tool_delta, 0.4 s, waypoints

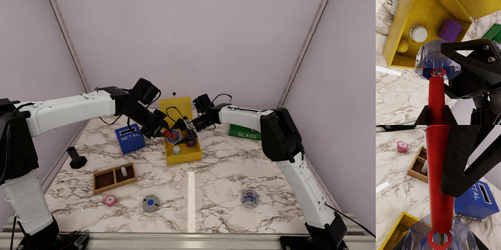R -48 522 535, -88 39 -27, -44 -46 77, 61. L -68 465 497, 56 79 24, 56 -57 60, 18. Camera 643, 1 65 76, 100 -2 0

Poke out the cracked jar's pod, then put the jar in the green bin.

R503502502500500498459 L500501503499501502482
